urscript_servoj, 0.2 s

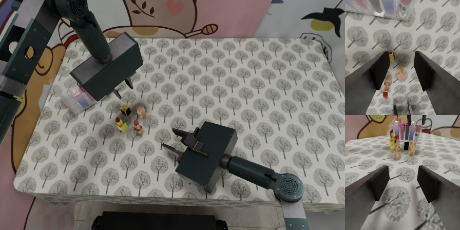R joints -109 97 92 -103 59 63 -85, 415 -73 42, 45 79 -42, 87 -50 0, 45. L joints 36 114 94 50 15 -97 116, 547 74 92, 17 2 -99, 72 -69 11, 37. Camera 237 -92 527, 47 4 -88, 4 -100 -2
servoj([-1.9028, 1.7010, 1.6008, -1.7902, 1.0276, 1.0952, -1.4809]) # right
rq_move(113) # right
servoj([0.6361, 1.9820, 1.6362, 0.8801, 0.2701, -1.7008, 2.0269]) # left
rq_move(136) # left

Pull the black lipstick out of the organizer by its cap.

servoj([-1.9000, 1.6973, 1.6030, -1.7791, 1.0412, 1.0931, -1.4963]) # right
rq_move(112) # right
servoj([0.6113, 1.9801, 1.5365, 0.8736, 0.3226, -1.7124, 1.8228]) # left
rq_move(133) # left
